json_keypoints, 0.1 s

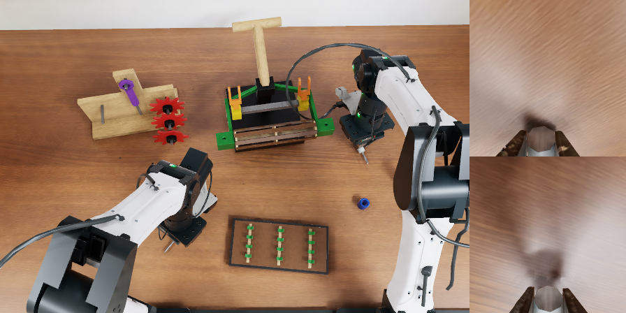R 401 -241 23, -16 -6 -99, 33 -94 0, 14. L 188 181 16, -17 13 -98, -62 -78 0, 14. Camera 25 41 881, 37 2 -93, 0 -100 -2
{"right": {"points": [420.3, -233.4, 141.2, 395.4, -224.6, 22.9, 406.6, -256.6, 23.0]}, "left": {"points": [208.5, 165.7, 133.8, 177.9, 167.9, 16.6, 199.1, 194.4, 16.4]}}

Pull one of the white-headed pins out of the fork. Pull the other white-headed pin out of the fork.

{"right": {"points": [418.8, -235.8, 136.6, 393.5, -233.8, 18.9, 399.9, -252.7, 18.9]}, "left": {"points": [208.6, 165.6, 134.0, 171.3, 159.3, 16.8, 206.0, 203.0, 16.7]}}
